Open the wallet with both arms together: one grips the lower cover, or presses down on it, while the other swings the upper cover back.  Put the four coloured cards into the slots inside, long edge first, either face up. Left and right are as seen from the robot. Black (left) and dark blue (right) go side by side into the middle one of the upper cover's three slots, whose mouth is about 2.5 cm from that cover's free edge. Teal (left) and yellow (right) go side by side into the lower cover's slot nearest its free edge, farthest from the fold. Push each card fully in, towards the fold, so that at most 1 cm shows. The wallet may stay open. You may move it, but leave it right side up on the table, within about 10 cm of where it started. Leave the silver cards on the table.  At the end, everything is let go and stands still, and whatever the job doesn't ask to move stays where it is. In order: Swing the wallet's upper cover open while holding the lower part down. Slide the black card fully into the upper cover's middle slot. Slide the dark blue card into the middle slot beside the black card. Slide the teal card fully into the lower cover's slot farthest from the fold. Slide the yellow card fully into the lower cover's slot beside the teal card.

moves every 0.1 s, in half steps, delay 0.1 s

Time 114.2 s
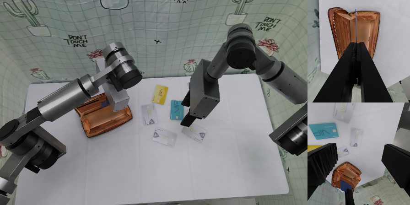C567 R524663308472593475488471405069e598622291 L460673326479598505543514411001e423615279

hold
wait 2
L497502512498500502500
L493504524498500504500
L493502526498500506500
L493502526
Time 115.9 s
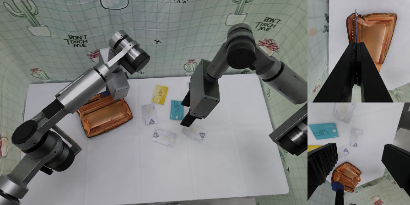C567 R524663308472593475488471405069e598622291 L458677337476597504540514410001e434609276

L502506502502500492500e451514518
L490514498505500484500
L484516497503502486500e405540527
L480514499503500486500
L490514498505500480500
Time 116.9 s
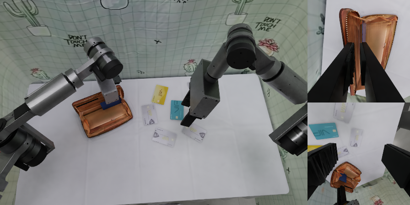C567 R524663308472593475488471405069e598622291 L455682336490599506542510410008e415617280

hold
L502488500
L506476502
L508474504
L508474502502500500500
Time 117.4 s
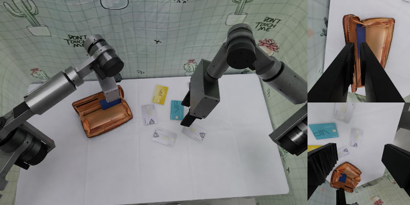C567 R524663308472593475488471405069e598622291 L457679336491599507541511410008e415615280

L508472502
L504482502
L502496502
L500502500
L498504498
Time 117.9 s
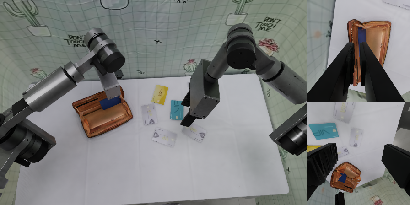C567 R524663308472593475488471405069e598622291 L458674337491599508541511410008e417613281

L498506498
L498506500
L498504500
L498504498
L500504498500498502495
L500506500500498502495
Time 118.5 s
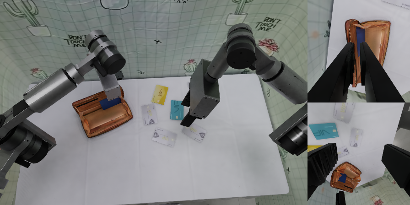C567 R524663308472593475488471405069e598622291 L458675336491599508541511410001e416613281

L500506500
hold
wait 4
L500512498496500498500
L500524498494498496500
L498526498494498496500
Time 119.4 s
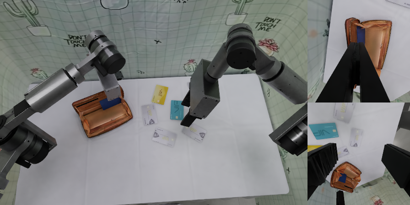C567 R524663308472593475488471405069e598622291 L458678337491599506543509410000e417614280

L498524498492498496500
L500520498494498498500
L500516498
L498518498498500498500
L498516500
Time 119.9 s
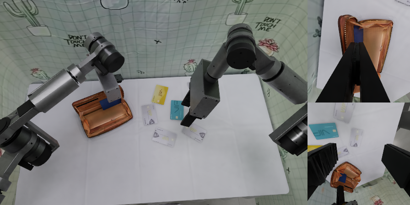C567 R524663308472593475488471405069e598622291 L457684336494600502544505410000e418615280

L498514500498500500500
L498512500
L498512500498498500500
L498508500
L500506500
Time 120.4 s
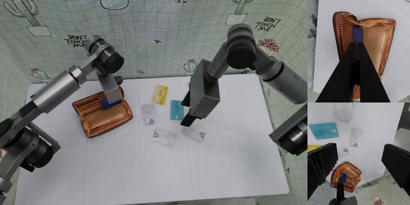C567 R524663308472593475488471405069e598622291 L457687336494600500545503411000e419616279

L500508500
L498508502
L498508502
L498506500
L498506500
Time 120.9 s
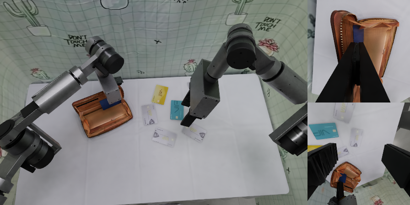C567 R524663308472593475488471405069e598622291 L457689336495600500545502411000e419617279

L498506502
L500504500
L500504500
L500504502
L500504500
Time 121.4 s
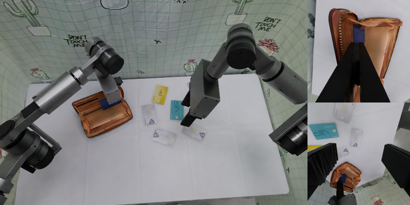C567 R524663308472593475488471405069e598622291 L456690337494600501545503411000e419617279

L500506498
L500506498
L500506498
L500506498
L500506498
L500508498
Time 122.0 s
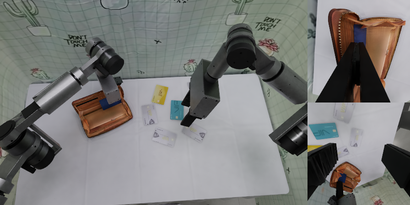C567 R524663308472593475488471405069e598622291 L456690338494600501545504411000e419617279

L500508498
L500506496
L500506496
L500506496
L500504496
L502504496
L502504496
L500504496
L500506496
L502504496
L502504496
L500504496
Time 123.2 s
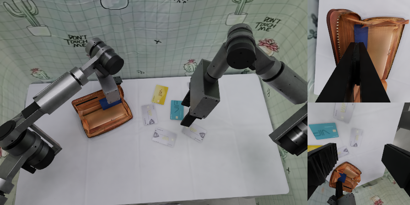C567 R524663308472593475488471405069e598622291 L456690338494600502544505410000e419617279

L500504496
L500504496
L502504492
L505502488
L505500486
L505500486
L502502490
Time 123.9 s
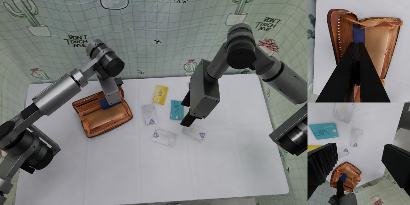C567 R524663308472593475488471405069e598622291 L457690336494600502544504410000e418618279

L500502490
L499500488
L497502490
L494502492
L494502492
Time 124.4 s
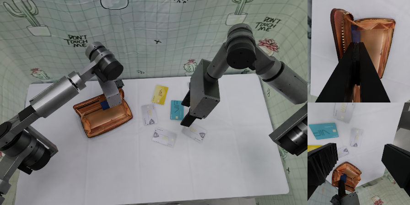C567 R524663308472593475488471405069e598622291 L458689334496600502544504410000e416620279

L494502492
L496502492
L496502494
L494502496
L496502494
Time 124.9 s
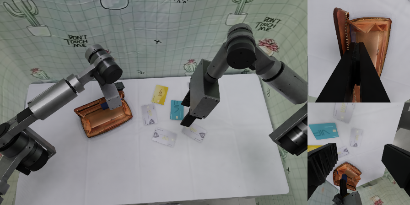C567 R524663308472593475488471405069e598622291 L458689332496600502543503410000e414621278

L496502494
L496504494
L496502494
L498502496
L500502496
